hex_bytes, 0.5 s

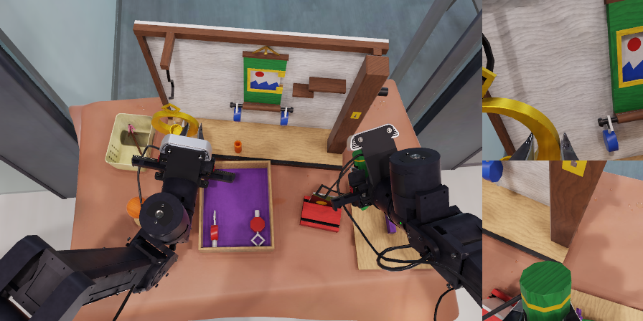R 208 662 241, -15 74 66, 95 -7 29, 26. L -89 628 304, 13 2 99, 97 19 -13, 17. Camera 813, -1 93 37, 100 1 0

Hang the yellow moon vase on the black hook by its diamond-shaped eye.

800800800800800800FFF80A7FE8028087EA807FFF
